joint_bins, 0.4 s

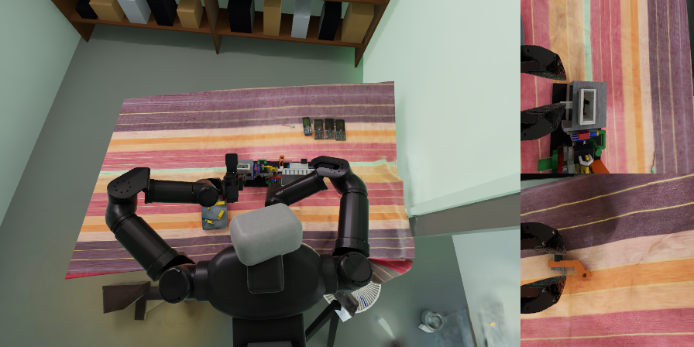R joints 99 -164 -62 -116 -118 58 -51, 181 -57 44, 2 -5 -100, 99 -12 3, 31. L joints 84 134 57 -131 130 -9 68, 409 107 174, 50 -2 -87, -6 -100 -1, 33. Camera 66 0 1286, 30 0 -96, -5 -100 -2

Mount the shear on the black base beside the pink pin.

142 130 124 137 141 135 130 83 128 128 128 128 128 128 128 95
